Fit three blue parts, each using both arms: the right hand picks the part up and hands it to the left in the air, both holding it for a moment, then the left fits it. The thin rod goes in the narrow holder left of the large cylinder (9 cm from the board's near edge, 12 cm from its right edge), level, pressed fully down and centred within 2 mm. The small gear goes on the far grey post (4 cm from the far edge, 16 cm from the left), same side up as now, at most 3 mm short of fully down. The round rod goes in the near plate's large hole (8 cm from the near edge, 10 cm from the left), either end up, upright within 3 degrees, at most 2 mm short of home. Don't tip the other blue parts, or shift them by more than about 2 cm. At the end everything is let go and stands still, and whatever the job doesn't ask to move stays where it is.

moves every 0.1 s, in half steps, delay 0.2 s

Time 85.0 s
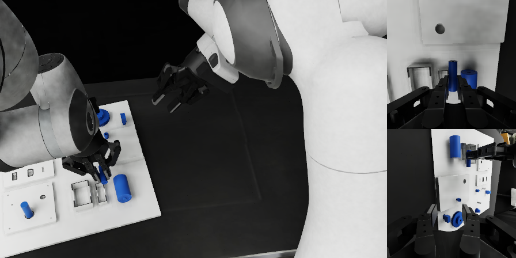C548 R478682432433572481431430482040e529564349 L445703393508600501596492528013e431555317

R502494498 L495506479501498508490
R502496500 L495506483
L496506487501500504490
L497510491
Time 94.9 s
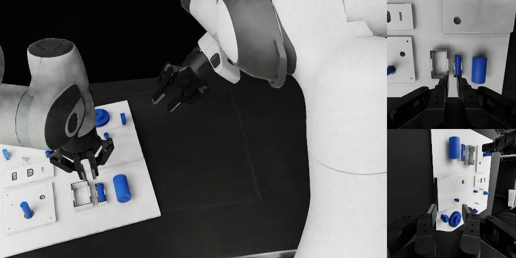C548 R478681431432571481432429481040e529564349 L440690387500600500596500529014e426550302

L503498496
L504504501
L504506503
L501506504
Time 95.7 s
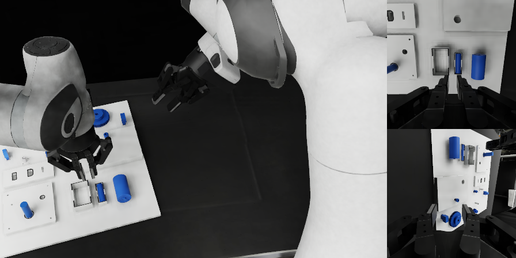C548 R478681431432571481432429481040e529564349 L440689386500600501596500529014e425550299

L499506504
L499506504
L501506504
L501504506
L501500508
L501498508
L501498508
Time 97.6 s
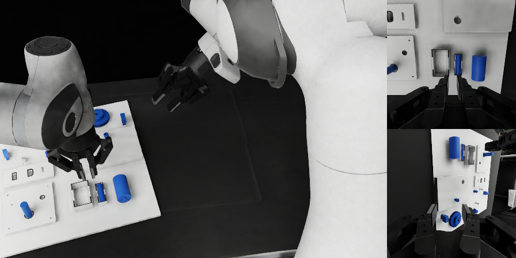C548 R478681431432571481432429481040e529564349 L440689387500600500596500529014e426550300

hold
hold
hold
hold
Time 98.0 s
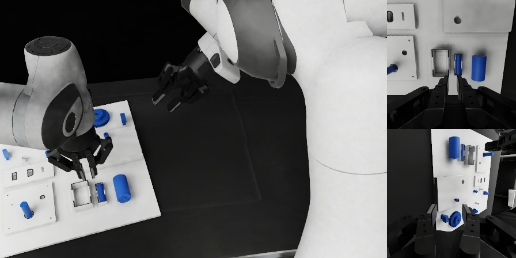C548 R478681431432571481432429481040e529564349 L440689387500600500596500529014e426550300

done
